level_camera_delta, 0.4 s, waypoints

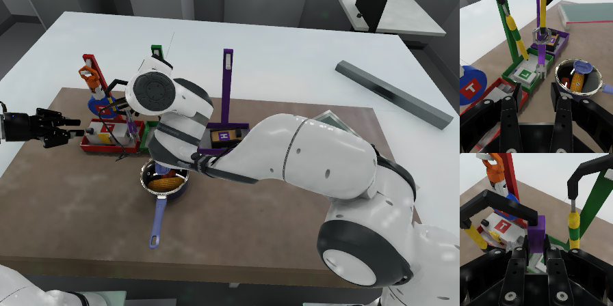R -251 515 551, -40 65 65, 85 1 52, 19. L -424 571 472, 73 51 46, 52 2 -85, 44. Camera 851, 4 82 57, 100 -5 0

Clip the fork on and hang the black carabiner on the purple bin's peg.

R539500500500500499481 L441489475484499523499
